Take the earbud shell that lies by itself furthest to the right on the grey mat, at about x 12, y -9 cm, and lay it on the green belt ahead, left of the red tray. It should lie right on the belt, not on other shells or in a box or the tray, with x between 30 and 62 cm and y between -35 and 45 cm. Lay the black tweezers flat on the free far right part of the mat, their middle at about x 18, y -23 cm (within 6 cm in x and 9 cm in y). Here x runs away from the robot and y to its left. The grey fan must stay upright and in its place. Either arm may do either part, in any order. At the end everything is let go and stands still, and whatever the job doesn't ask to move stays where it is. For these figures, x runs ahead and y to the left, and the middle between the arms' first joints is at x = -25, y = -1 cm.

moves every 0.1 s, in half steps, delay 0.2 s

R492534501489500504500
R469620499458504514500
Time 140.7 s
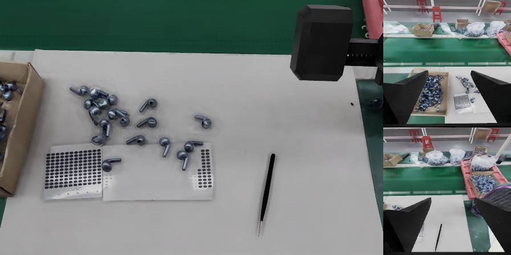C565 R549586318502562578600501497087 L434586319502564577600500497087

R443718476423508522500
R431770431398516520500
R439756385394520511500
R458698369408520498500
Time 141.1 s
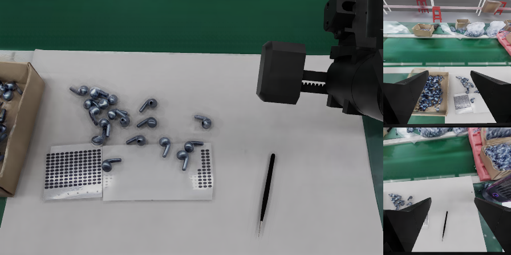C565 R542615314498586551599508491087 L434586319502564577600500497086

R479616402440514494500
R492544457477506496500
R499508492
hold
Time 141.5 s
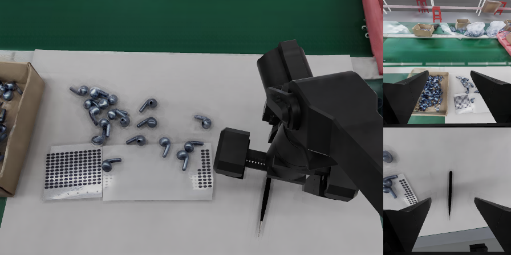C565 R534648294500600500597500477087 L434586319502564577600500497086

hold
hold
R498502502500502500460
R496506501500502500460
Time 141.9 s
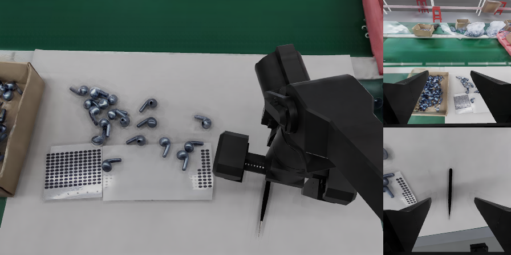C565 R534649293500600499597500477087 L434586319502564577600500497086

R494508503500500500460
R494508503500500500475
R496508503
R498504500
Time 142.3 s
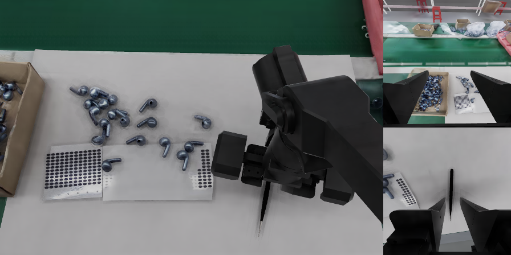C565 R534650293500600499597500476028 L434586319502564577600500497086

R500506498
R500508500500502500500
R498510502
R500510500
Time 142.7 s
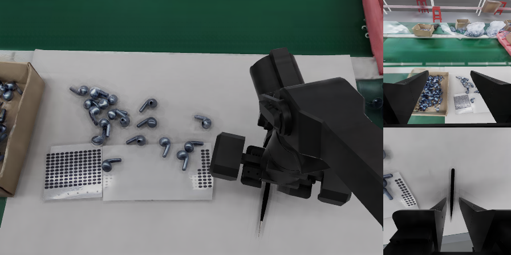C565 R533652293500600499597500476024 L434586319502564577600500497086

R500508500
R500506500
R500506502
R500508500
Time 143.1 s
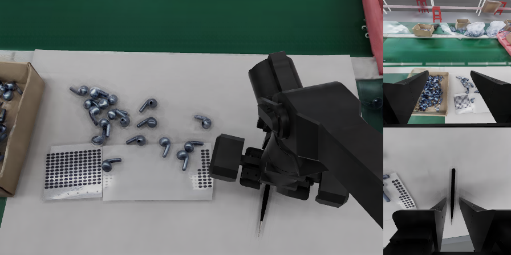C565 R533653293500600499597500476024 L434586319502564577600500497086

R500510500
R500508500
R500508500
R500508500
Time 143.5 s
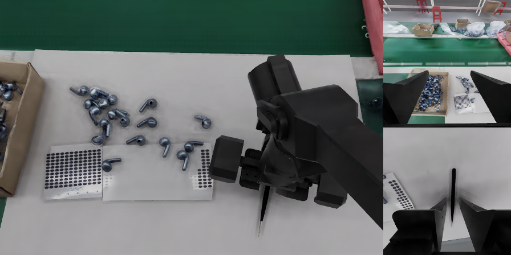C565 R533655293500600499597500476024 L434586319502564577600500497086

R500508500
R500500500
hold
hold
R500498500
R500496500
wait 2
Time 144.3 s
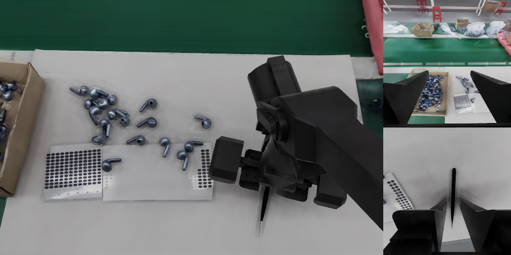C565 R533655293500600499597500476024 L434586319502564577600500497086

hold
hold
R500498500502500500477
R500496500502500500477
R500498500500500500491
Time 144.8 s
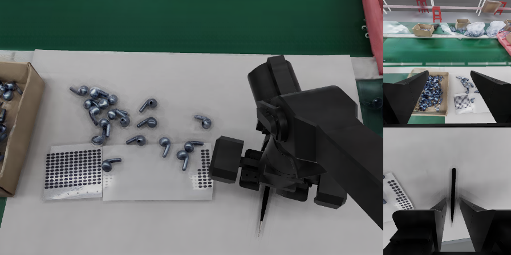C565 R533655293500600499597500476017 L434586319502564577600500497086

hold
R500486500500494500500
R500474500500488500500
R504456513500474500496
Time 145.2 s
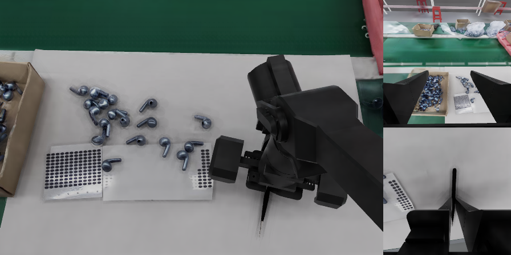C565 R533654293500600500597500476005 L434586319502564577600500497086

R509448527500464500496
R506466521502476500496
R501490506500492500496
hold
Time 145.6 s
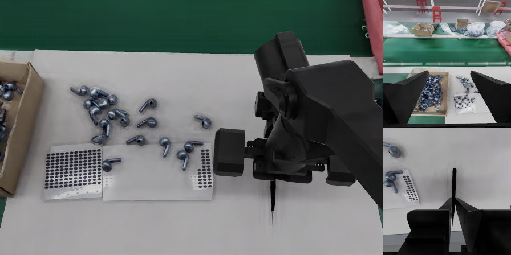C565 R534647296500600500600500493005 L434586319502564577600500497086

hold
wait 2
R501498508
R503496526500496500496
R507494552502490500496
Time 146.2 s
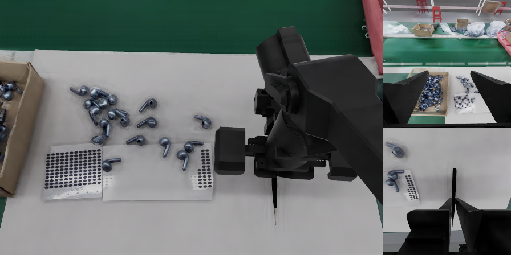C565 R534646296500600500600500494005 L434586319502564577600500497086

R513494573502484500496
R518496588502482500496
R523500595502482500496
R528506599504480499496
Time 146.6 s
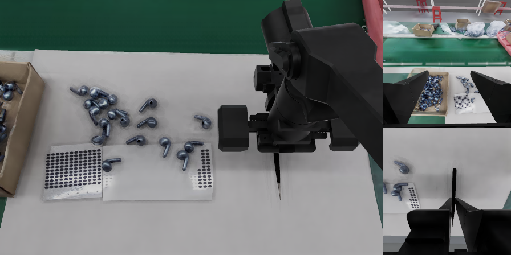C565 R536645308500600501600500502005 L434586319502564577600500497086

R531512594504480499496
R533516585502482500496
R531516572502484500496
R526516552502488500496
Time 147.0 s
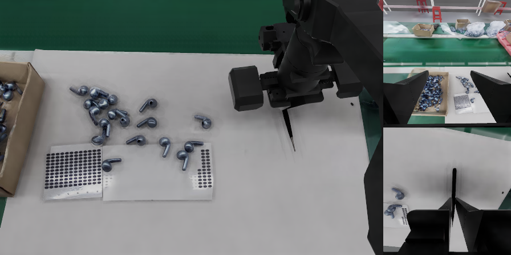C565 R541647327500600502599500515005 L434586319502564577600500497086

R515510530500492500496
R506504511
hold
hold
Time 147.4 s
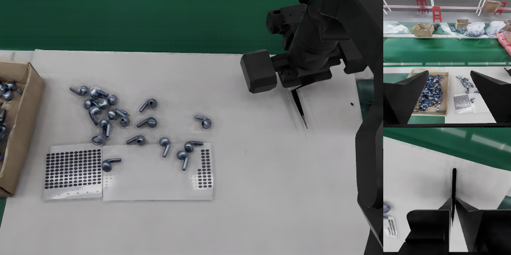C565 R546650336500600503598499522005 L434586319502564577600500497086

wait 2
R498504500
R500508500
R500510500
R500510500
R500508500
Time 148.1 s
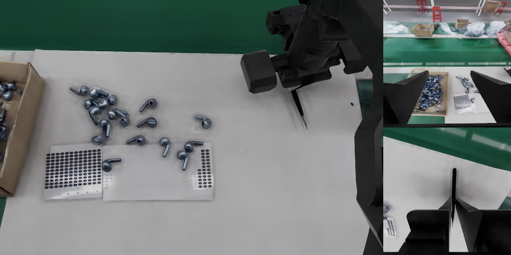C565 R546651336500600503597499522005 L434586319502564577600500497086

R500508500
R500508500
R500510500
R500510498
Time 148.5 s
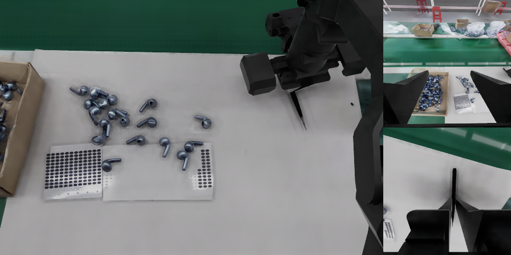C565 R546652336500600503597499522005 L434586319502564577600500497086

R500508498
R500500500
R500500500
hold
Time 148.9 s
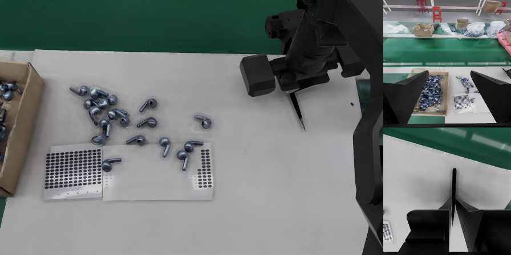C565 R546653336500600503597499522005 L434586319502564577600500497086

hold
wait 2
R500498500500500500514
R498496500502500500506
R500494500502500500512
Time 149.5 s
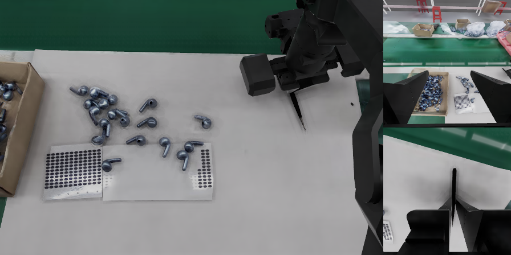C565 R546653336500600503597499522005 L434586319502564577600500497086

R500492500
R500480500500492500517
R496468499500482500509
R491464497500474500511
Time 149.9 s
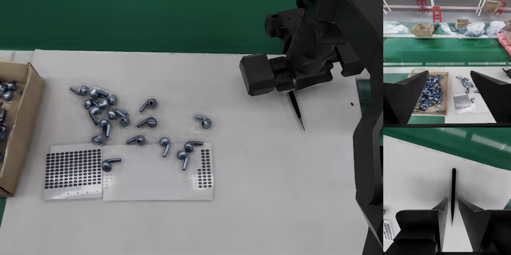C565 R546652336500600503597499523021 L434586319502564577600500497086

R489470496500470500505
R494482499502480500500
R498492500502492500500
hold
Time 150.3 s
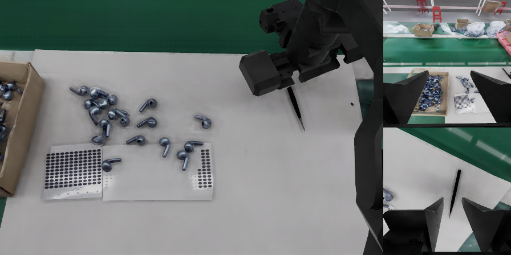C565 R544647336499600503592500539035 L434586319502564577600500497086

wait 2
R493500497500498502500
R470502491505488505500
R442502484510476508500
R416504474515464514500
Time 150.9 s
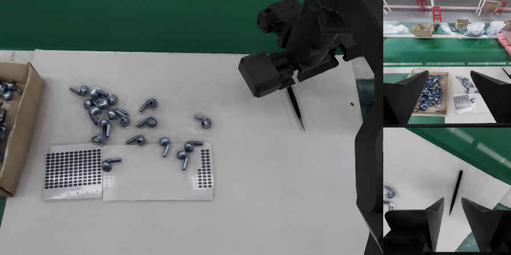C565 R543646335498600504591500542034 L434586319502564577600500497086

R404506462519458515500
R400508451519456517500
R407508445519456517500
R421506445517460515500
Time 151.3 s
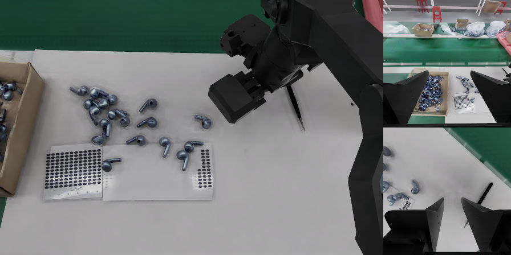C565 R527647329487598513578502563034 L434586319502564577600500497086

R441506452514468512500
R462502470509480506500
R486502488505492503500
R497500496
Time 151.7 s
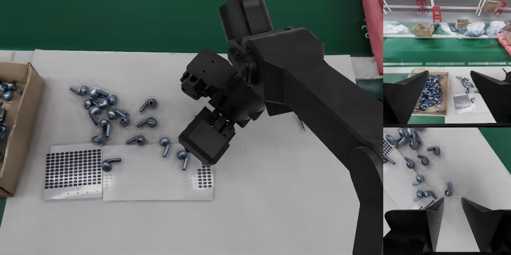C565 R512648319474595518560501580034 L434586319502564577600500497086

hold
hold
hold
hold
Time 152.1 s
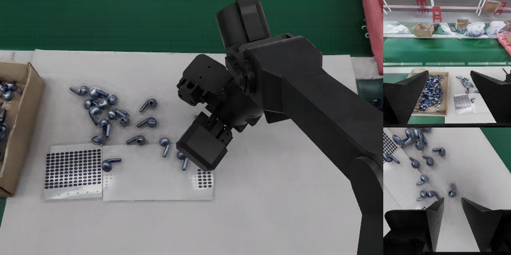C565 R511648319472594519558501581034 L434586319502564577600500497086

R495512505
R489520508
R488526510
R490526512
R493516507
R496506503500500498476
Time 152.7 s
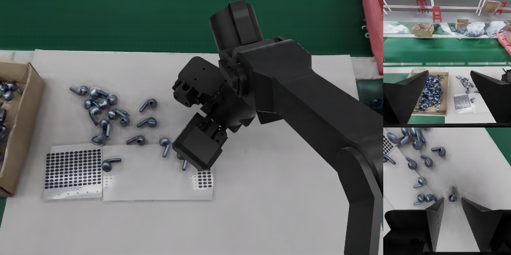C565 R509652320472594519558501582034 L434586319502564577600500497086

R500500502500500498476
R500500502500500500489
hold
hold
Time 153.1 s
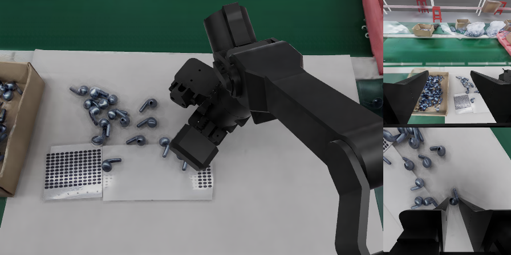C565 R509653321473594519558500582015 L434586319502564577600500497086

hold
R500480500500500500505
R502460500
R503432518513504494500
R508418535525510490500
R514414556532514486500
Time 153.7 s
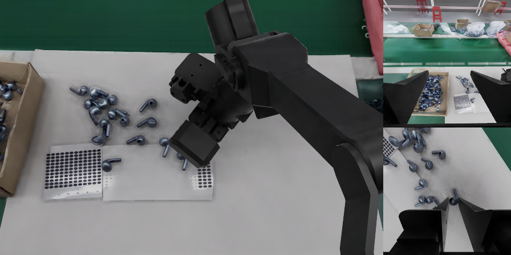C565 R509648321473594519558500582015 L434586319502564577600500497086

R519420570534514484500
R510452545523508490500
R505484515508502497500
hold
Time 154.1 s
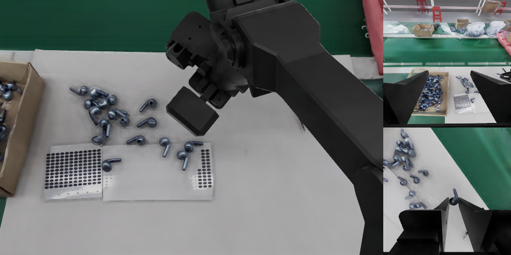C565 R512633332485591540563478575015 L434586319502564577600500497086

hold
hold
hold
R500500512500506502500
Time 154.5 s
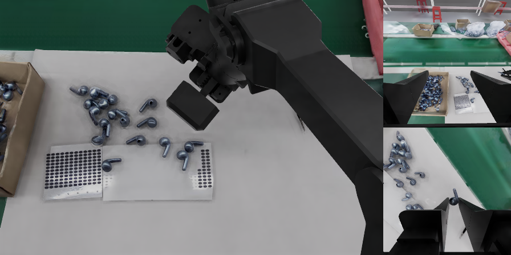C565 R512632332485590541563477574015 L434586319502564577600500497086

R501508542501516506500
R506518582500532512500
R514532613499544518500
R523544630502552522500
R532558632502556524500
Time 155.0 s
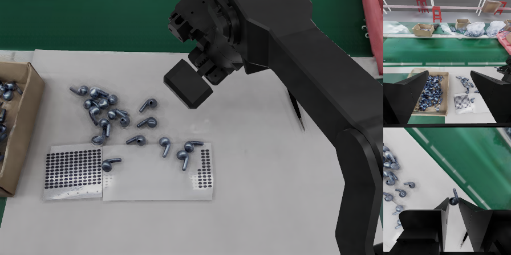C565 R512635343486589543574481564015 L434586319502564577600500497086

R539566625502556524500
R539568607502550522500
R536560579501538518500
R523538547502524512500
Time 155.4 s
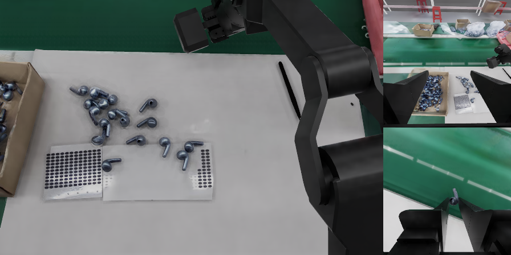C565 R519648368490587548595494531015 L434586319502564577600500497086

R509516519501510506500
R501500506
hold
hold
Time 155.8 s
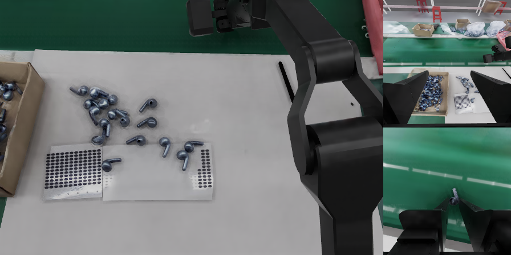C565 R523655377492586550599500516015 L434586319502564577600500497086

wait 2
R500506500
R500506500
R502510498
R502510498
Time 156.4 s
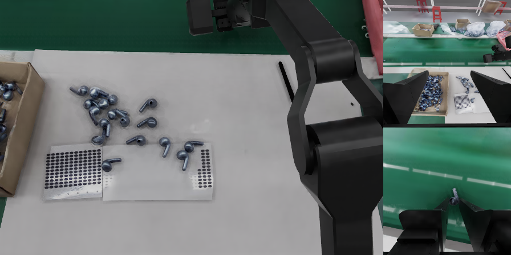C565 R523655377492586551599500516015 L434586319502564577600500497086

R500512498500498498500
R500510500
R502512500
R500510500
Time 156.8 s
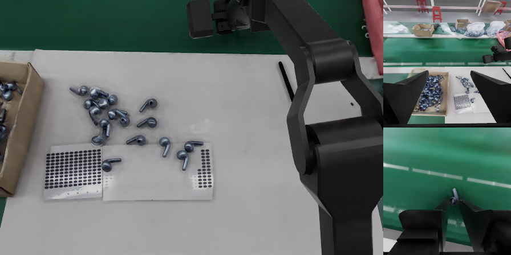C565 R523656377492586551599500517015 L434586319502564577600500497086

R500510498
R502508500
R500508500
R500500500
